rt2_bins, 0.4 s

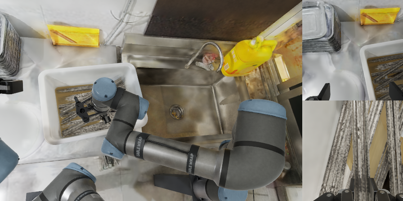R 384 152 57, 0 0 -100, 91 41 0, 26. L 375 424 416, 47 0 -88, -1 -100 -1, 88. Camera 146 196 955, 30 -30 -91, -10 -95 28

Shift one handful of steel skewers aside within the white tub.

0 126 128 130 128 128 123 255 128 128 128 128 128 128 0
